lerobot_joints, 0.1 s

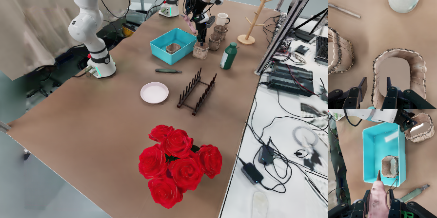R joints 17 22 4 -81 25 79 -52, 483 -215 357, -50 27 -82, 80 -22 -56, 34. L joints -42 37 -5 -98 28 145 -66, 528 30 86, 31 0 -95, -3 -100 -1, 36. Camera 826 -1098 776, -30 50 -81, 87 49 -2
{"right_j1.pos": 17.1, "right_j2.pos": 21.8, "right_j3.pos": 4.1, "right_j4.pos": -80.9, "right_j5.pos": 24.6, "right_j6.pos": 79.2, "right_j7.pos": -51.6, "right_grip.pos": 39, "left_j1.pos": -42.3, "left_j2.pos": 37.5, "left_j3.pos": -5.4, "left_j4.pos": -98.5, "left_j5.pos": 27.9, "left_j6.pos": 144.8, "left_j7.pos": -65.6, "left_grip.pos": 40}

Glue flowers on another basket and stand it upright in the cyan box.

{"right_j1.pos": 17.1, "right_j2.pos": 21.8, "right_j3.pos": 4.1, "right_j4.pos": -80.9, "right_j5.pos": 24.6, "right_j6.pos": 79.2, "right_j7.pos": -51.6, "right_grip.pos": 0, "left_j1.pos": -42.3, "left_j2.pos": 38.3, "left_j3.pos": -5.2, "left_j4.pos": -98.0, "left_j5.pos": 28.0, "left_j6.pos": 145.3, "left_j7.pos": -65.5, "left_grip.pos": 41}
